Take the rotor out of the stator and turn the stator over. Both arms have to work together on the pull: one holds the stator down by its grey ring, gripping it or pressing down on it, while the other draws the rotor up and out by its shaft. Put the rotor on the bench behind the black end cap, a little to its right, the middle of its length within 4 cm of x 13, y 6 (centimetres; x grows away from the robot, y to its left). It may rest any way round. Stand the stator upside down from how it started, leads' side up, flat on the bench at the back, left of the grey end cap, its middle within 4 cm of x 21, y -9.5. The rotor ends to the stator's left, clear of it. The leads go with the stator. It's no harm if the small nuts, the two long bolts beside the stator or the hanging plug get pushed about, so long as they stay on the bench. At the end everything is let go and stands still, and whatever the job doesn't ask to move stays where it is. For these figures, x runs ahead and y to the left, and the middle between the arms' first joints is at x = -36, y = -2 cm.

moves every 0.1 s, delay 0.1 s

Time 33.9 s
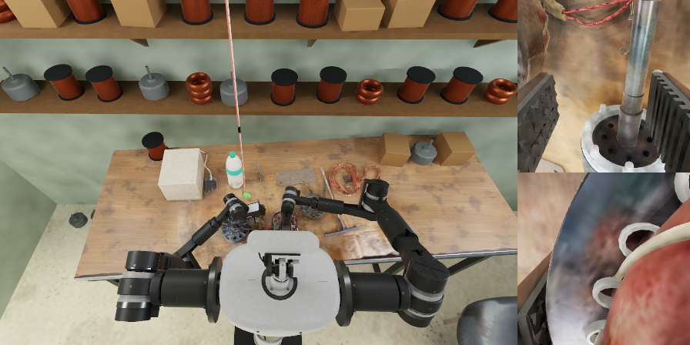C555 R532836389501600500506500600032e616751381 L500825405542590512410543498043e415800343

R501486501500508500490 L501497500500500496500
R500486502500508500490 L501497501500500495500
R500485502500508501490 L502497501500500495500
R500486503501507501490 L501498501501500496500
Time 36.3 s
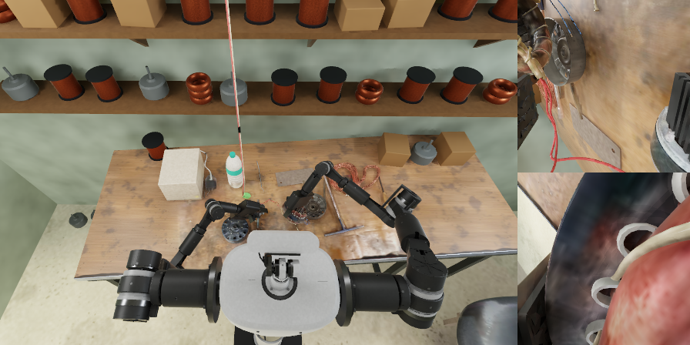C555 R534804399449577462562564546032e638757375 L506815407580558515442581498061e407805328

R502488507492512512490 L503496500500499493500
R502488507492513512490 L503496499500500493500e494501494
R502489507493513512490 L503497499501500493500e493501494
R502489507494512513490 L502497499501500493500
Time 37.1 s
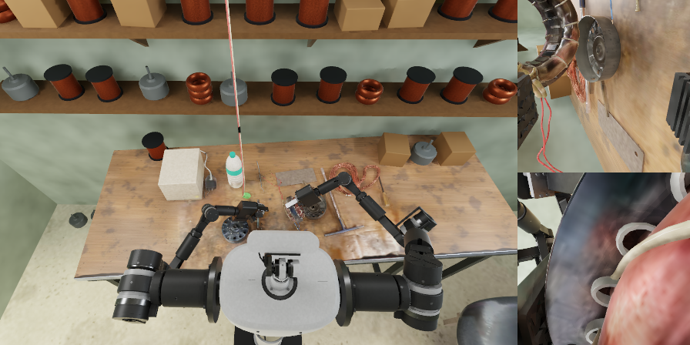C555 R534794405414545475543589512032e652772359 L508812407590540516460591497061e405807322

R502494502498504507490 L502499500500500497500
R501492504498505509490 L502497499501500495500
R501492505498505509490 L502498499501500495500
R501493504497503509490 L503498499500500496500
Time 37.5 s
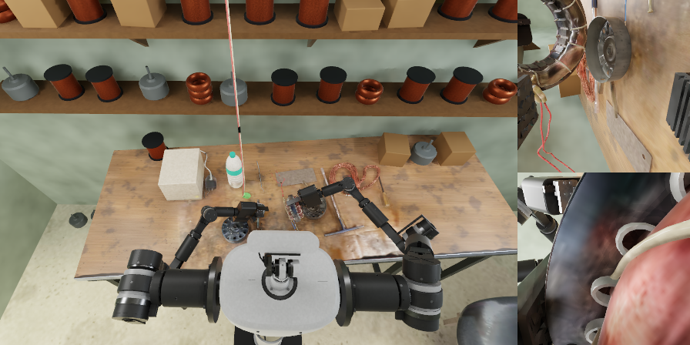C555 R535791406408533481533594506032e654777353 L509811407593534516466594498061e405807320

R500492503498501509490 L503497499500500496500
R500493503498500509490 L503496499500500496500
R500495502499500506490 L502498499e493499501
R500494504498501508490 L504496499501500496500e492499500
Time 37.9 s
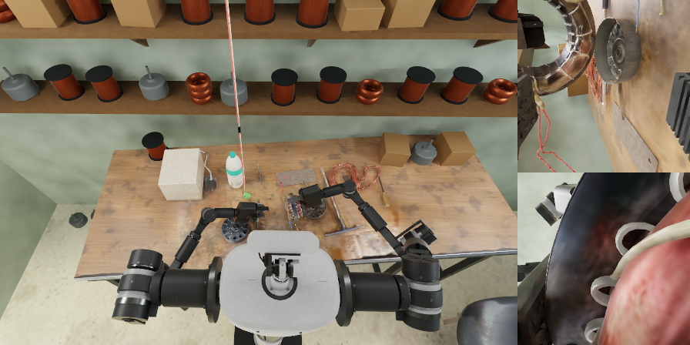C555 R535789407404522482521598503032e652781349 L510809407594529517471596497061e405808319

R500490504497500512490 L505495499501500493500
R500490505497500513490 L505495499500500493500
R500491505497500514490 L505495499500500493500
R499491505497500514490 L505494499501499493500
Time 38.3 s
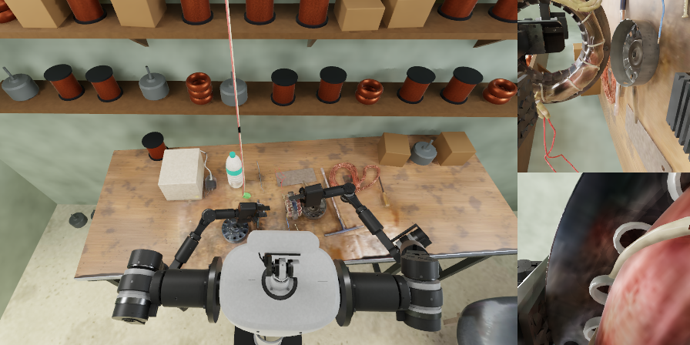C555 R536785409402505482505600500031e647785347 L512807406597520517480598498061e404808318

R499490505496501514490 L506494499500499493500e496500498
R499493503498501508490 L504497499500500496500e493499502
R499498501 L501500498
hold
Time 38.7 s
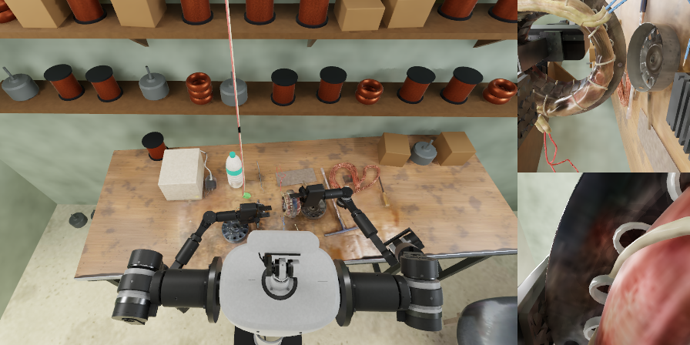C555 R536783410402490483490599497031e642788345 L514805405598512517489599497061e404808317

R500498500
R500498500
R500498500
R500498501
R500498501
R500498501
R500498500
R500497500
R500498500
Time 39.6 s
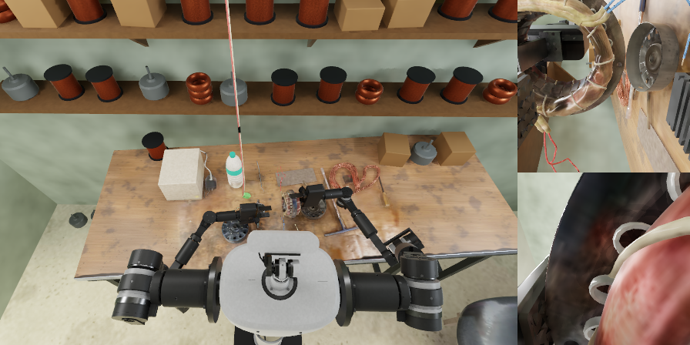C555 R535783410402490483490599497031e642788345 L514806405598512517488599497061e404808317

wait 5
L505501502
L510503503
L513503502
L513502502
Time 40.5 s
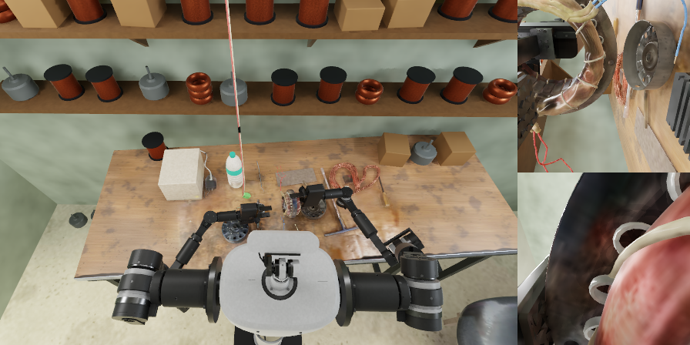C555 R535783410402489483490599497031e642788345 L515807406598513518488599497061e405808317

L513502503e499498510
L513502503e497498511
L512503502
L512503503
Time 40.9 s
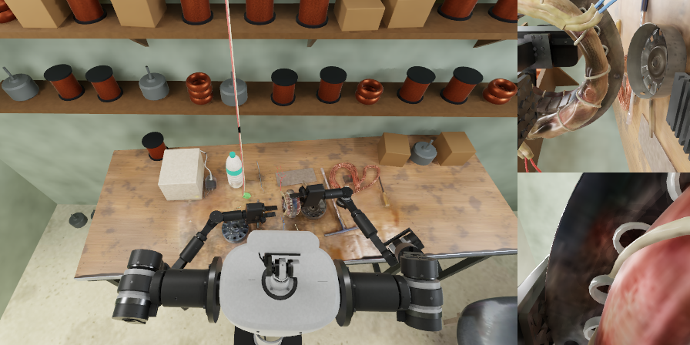C555 R535783410402489483490599497031e642788345 L521808407598512517488599498061e407807320

L512502503
L512501502e501498509
L513501503e499498510
L512502502
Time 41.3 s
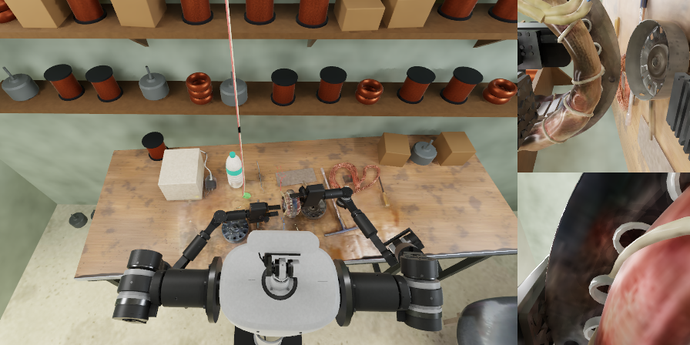C555 R535783410402489483490599497031e642788345 L526809408598512518488599498061e409807323

L507501501
L507500501
L508501502
L508500502e497497509
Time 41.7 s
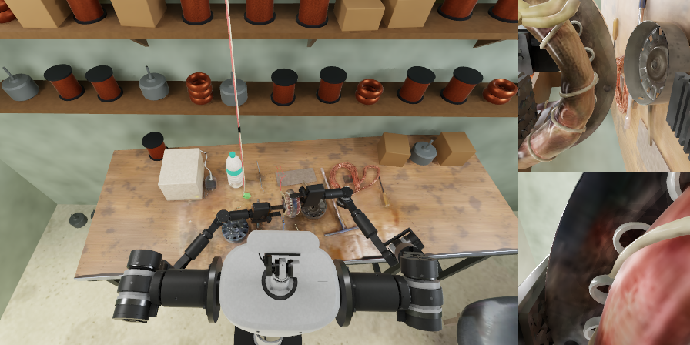C555 R535783410402489483490599497031e642788345 L529810409598513518488599497061e410807325

L508500501e495497510
L507501501
L506501501
L506500501
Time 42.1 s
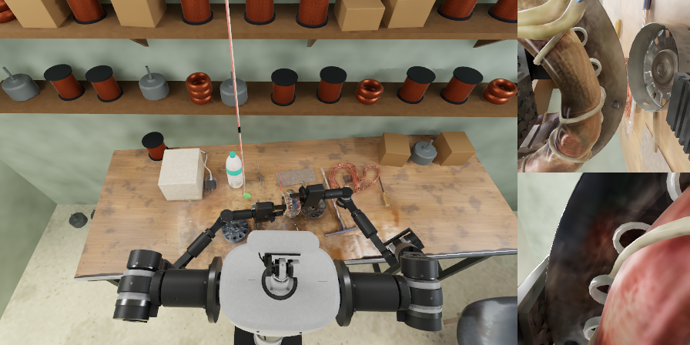C555 R535783410402489483490599497031e642788345 L533810409598512518488599498061e410806328

L503500501
L503500501e494497508
L504500501e493497509
L504500501
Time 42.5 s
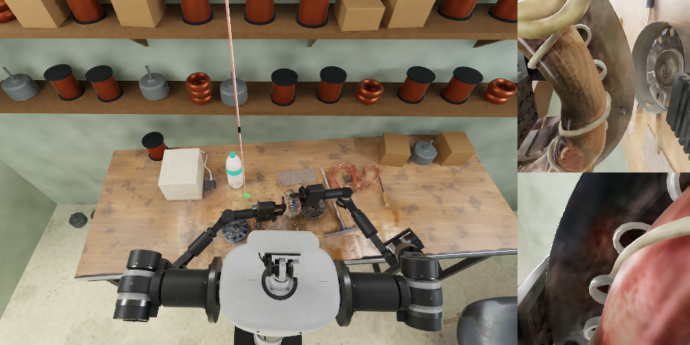C555 R535783410402489483490599497031e642788345 L535809410598511518489599498061e410805329

L503502500
L502500500
L503500501
L503500501
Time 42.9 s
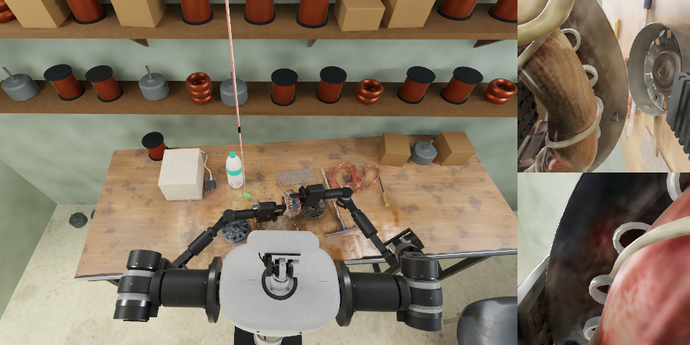C555 R535783410402489483490599497031e642788345 L535810410598512518488599498061e410805331

L503500501e495497507
L503500500e493497508
L503499500
L502501500
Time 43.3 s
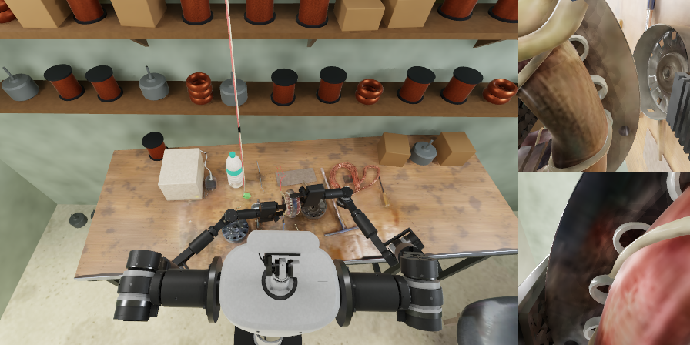C555 R535783410402489483490599497031e642788345 L537810410598512517488599498061e409804333

hold
L502500501
L502500501
L502500501e496498506
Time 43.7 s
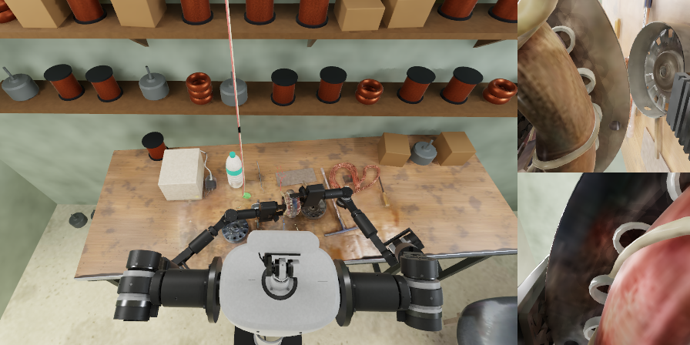C555 R535783410402489483490599497031e642788345 L537811410598512518488599498061e409804333

L502500501e495497506
L503500500
L503501500
L501500500500500500460
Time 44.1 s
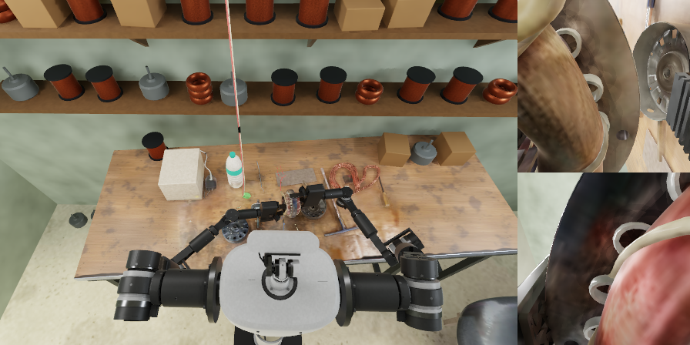C555 R535783410402489483490599497031e642788345 L539810411598512518488599498061e409803335

L500500500500500500460
L500500500500500500460
L500500500499500500468
L500501500499500500468
